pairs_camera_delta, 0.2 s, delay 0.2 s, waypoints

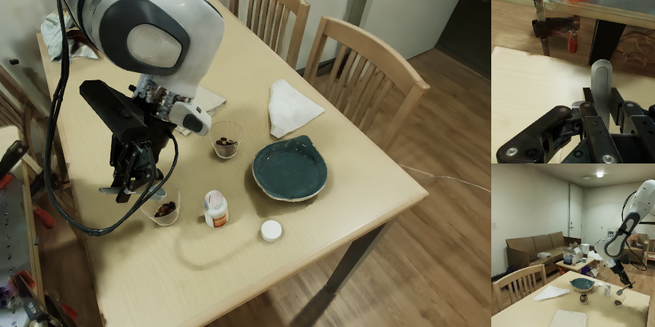R -225 51 554, -49 81 32, -66 -58 47, 21. Camera 620, 0 -63 -78

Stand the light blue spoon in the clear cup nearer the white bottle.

position x=+0 y=+32 z=+39 rotation rx=-0.4 ry=-0.5 rz=+0.5 grip=-21
